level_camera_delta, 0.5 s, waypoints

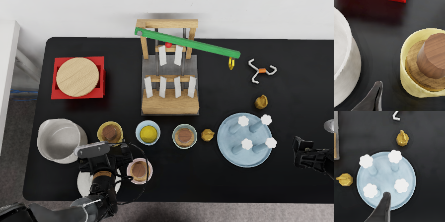R 316 531 84, 6 83 55, 99 0 -11, 83. L -171 757 114, -11 70 71, 98 -5 20, 92. Camera 859, 0 96 28, 100 0 0

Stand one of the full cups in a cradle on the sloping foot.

R501500500500500500500 L509506502508493507502
